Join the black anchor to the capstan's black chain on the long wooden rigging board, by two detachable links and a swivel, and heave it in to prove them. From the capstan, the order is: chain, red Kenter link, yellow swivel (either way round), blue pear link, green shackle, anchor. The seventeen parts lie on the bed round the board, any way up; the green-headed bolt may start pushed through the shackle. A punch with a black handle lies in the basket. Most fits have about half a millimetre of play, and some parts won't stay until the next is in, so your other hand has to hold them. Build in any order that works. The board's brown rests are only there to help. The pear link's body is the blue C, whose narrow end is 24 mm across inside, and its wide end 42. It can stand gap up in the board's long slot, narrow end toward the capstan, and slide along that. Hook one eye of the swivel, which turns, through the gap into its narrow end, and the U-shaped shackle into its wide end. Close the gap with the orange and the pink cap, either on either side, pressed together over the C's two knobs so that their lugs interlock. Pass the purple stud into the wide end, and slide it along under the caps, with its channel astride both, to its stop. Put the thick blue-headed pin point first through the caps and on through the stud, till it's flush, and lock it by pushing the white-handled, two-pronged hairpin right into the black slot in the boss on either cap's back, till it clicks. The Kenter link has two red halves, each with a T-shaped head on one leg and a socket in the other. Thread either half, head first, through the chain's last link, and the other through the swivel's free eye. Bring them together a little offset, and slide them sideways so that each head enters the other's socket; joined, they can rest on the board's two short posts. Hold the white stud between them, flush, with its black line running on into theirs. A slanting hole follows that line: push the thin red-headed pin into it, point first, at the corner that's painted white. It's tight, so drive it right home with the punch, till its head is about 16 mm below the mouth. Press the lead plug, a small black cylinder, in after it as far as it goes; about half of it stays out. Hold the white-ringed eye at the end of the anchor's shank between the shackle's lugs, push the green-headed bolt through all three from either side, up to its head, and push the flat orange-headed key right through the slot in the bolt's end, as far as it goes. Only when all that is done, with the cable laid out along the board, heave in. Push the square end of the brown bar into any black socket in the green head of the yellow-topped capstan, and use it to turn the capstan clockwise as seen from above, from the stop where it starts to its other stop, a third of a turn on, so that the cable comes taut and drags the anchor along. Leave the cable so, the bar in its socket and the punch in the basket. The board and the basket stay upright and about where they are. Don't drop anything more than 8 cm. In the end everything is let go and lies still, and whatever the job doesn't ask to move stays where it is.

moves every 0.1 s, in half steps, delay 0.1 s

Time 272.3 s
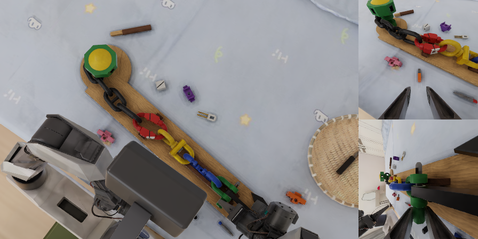C579 R528783244442565550549576457021 L460779270508590543598501479030

R498498501487500482490
R498498501493500490490
hold
hold
hold
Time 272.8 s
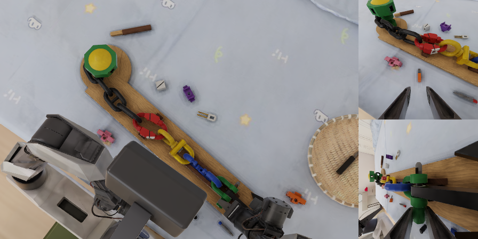C579 R528784244447572546554570453021 L460779270508590543598501479030

L501500502491500501500
L502498503484500505500
L505494506482498503500
L506494508481498501500
L506496505487498499500
L504496505
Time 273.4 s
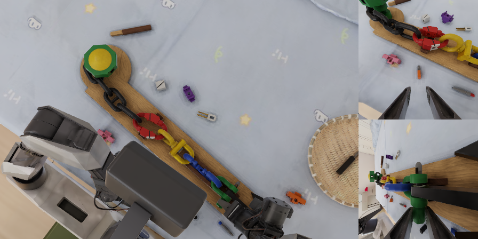C579 R528784244447572546554570453021 L461779270506595531598501478029

hold
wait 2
L501514504
L501528509
L499538513
L497542512
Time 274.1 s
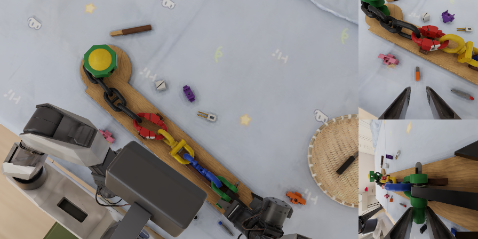C579 R528784244447572546554570453021 L462783272508595530598499478029

L494530509
L496526508
L500526507
L498526507
L495522506
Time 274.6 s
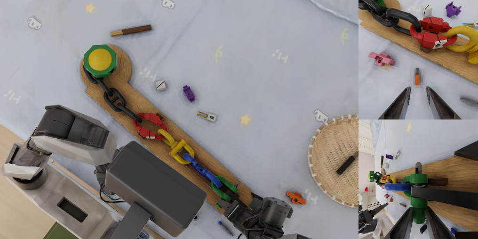C579 R528784244447572546554570453021 L462789273507595530598500478029

L496518505
L498518507
L499518506
L496518505
L497514502
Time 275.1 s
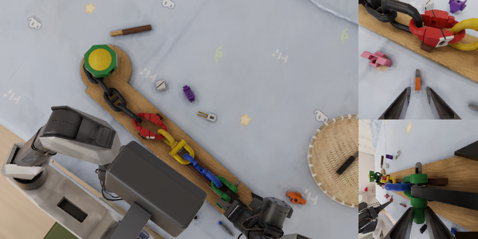C579 R528784244447572546554570453021 L462792275507595530598500478029

L497508502
L498504501
hold
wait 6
L500500500500500500471
L500500500500500500471
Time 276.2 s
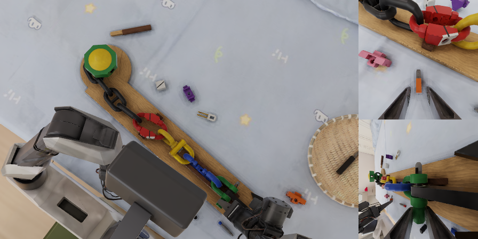C579 R528784244447572546554570453021 L462793275506595530598500478015

L500500500500500500486
L500500500500500500492
L500500500500500500492
L500500500500500500492
L502488499
L504474499502498499492
L507460500
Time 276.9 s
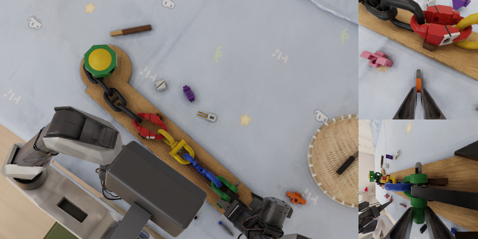C579 R528784244447572546554570453021 L461792275504595531598503479009

L510452497
L509456499
L509462499
L509476499
L507488500
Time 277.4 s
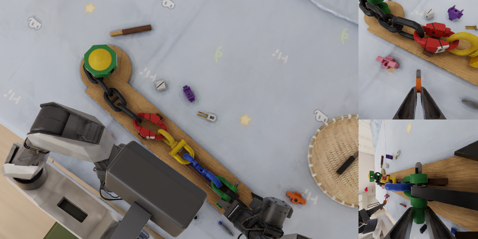C579 R528784244447572546554570453021 L461784275505595531598502479009

L506494501
L506496501
L506496501
L504496499
L503496500
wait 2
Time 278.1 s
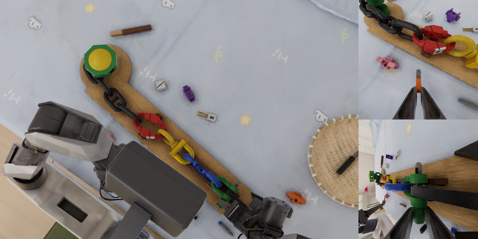C579 R528784244447572546554570453021 L462784275506595531598501479009

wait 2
L512486496495494496492
L521472492488490494492
L545458487482480489492
L562452487477472485492
L587452481469464481492
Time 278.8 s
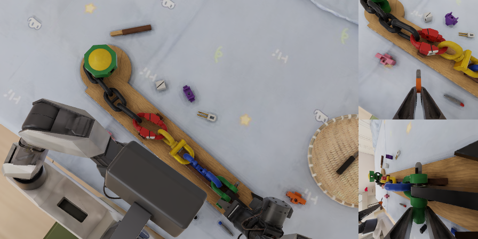C579 R528784244447572546554570453021 L470776272508598520599493492009

L600452477464458482492
L616454475459456481492
L626460472456456480492
L632470473454456481492
L632478470454458484492
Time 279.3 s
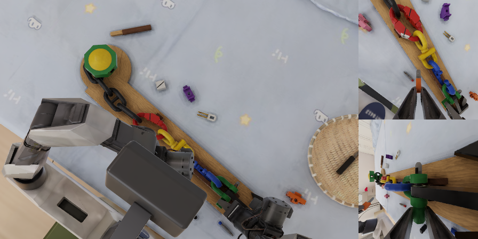C579 R528784244447572546554570453021 L498764264525596487591481537009

L633490472455460486492
L635500471453464487492
L630514472455468489492
L626524472457472489492
L602540477467480492492
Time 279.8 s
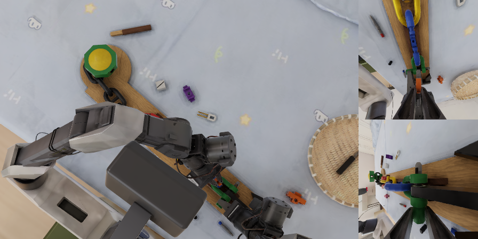C579 R528784244447572546554570453021 L531759256545580460572495570009

L581552483475486496492
L540562491486494501492
L510566500
L494546502
L496522501
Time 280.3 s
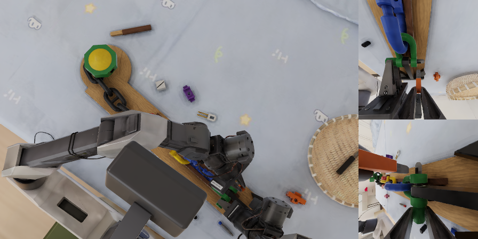C579 R528784244447572546554570453021 L541770254549574454567502574009

L500508500
L500506500
L499504498
L497504500
hold
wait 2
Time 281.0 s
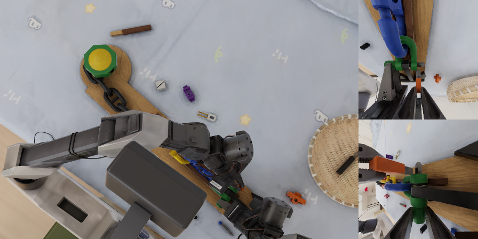C579 R528784244447572546554570453021 L541770254549574454567502574008

hold
L499500506495500494492
L497498510488500487492
L494498512491498491492
L496496508
L501492502
L503494500
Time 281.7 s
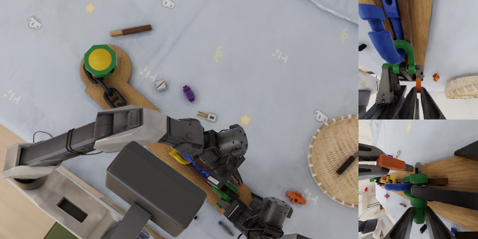C579 R528784244447572546554570453021 L541771256553569451567502575008

L502494499
L502496499
L502496499
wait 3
L502496496
L501492492
L500494493
L500496497
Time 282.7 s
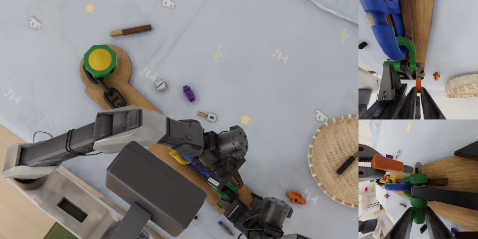C579 R528784244447572546554570453021 L541770255553568450567502574008

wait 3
L500506503
L498510504
L498512504
L497514502499500498493
L498514501
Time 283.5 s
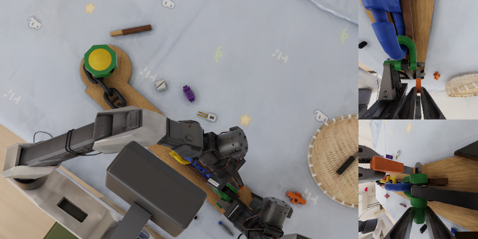C579 R528784244447572546554570453021 L541771254555567450567501575008

L495518504
L495520504
L496518501
L496516501499500498493
L497518502
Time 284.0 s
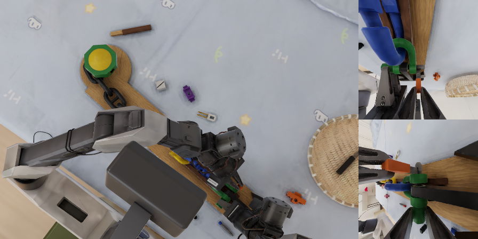C579 R528784244447572546554570453021 L541773255556566450566501575008

L494520505
L494520505498500501493
L494520505
L494518505
L494516505
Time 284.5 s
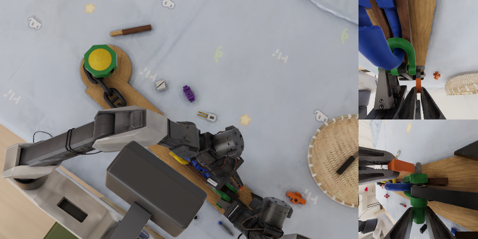C579 R528784244447572546554570453021 L541773255557564448567500574008

L494516505
L494516505
L494516505
L494516505
L495514504
L495510504
L495508504
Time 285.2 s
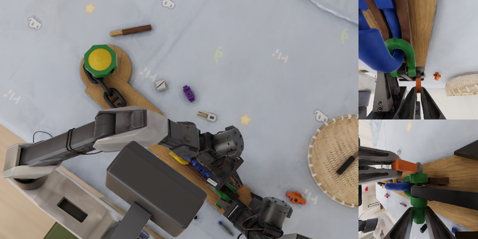C579 R528784244447571545554570453021 L541774255557564448567501574008

L495508504
L495506504
L495496504
L494484505502498503492
L492476506504498505492
R506502501 L494470505
R507504500 L498474501
R507504500 L501480502
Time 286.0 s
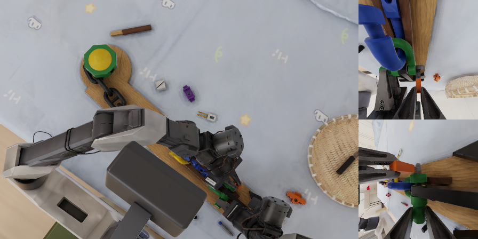C579 R527783245446570546553571454020 L539773256555567450566501575009

R507504500 L506482498
R506504498 L508480494
R504504499 L508480494
R504502499 L507482492
L504484492
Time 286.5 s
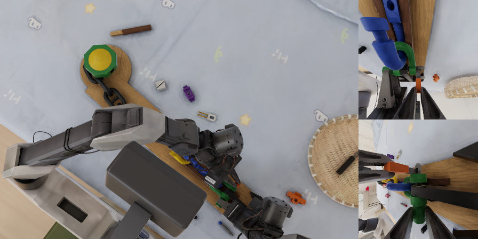C579 R528783245447571546554570454020 L539773257555568451566501575009

L504488495
L505490496
L503492498
L502496499
L503496498
hold
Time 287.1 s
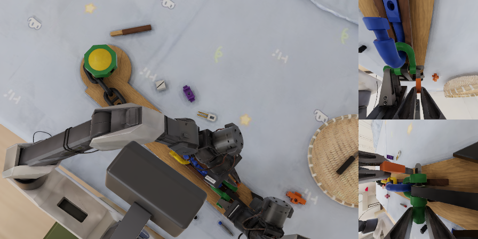C579 R528783245447571546554570453020 L539772257555567451566501575009

hold
L505500496500496500492
L508502494501490502492
L504504495503494500492
L499504496
L498504501
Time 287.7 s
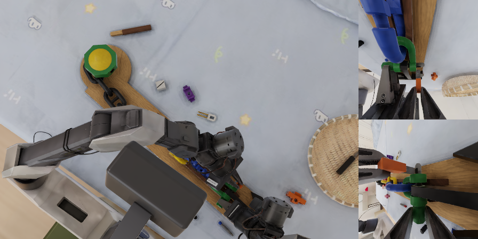C579 R528783245447571546554570453020 L540771256557567453563501578009

L498504501
hold
L498504501
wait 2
L498504504494500499492
L497506510488498497492
L496504508492498499492
L494504505
hold
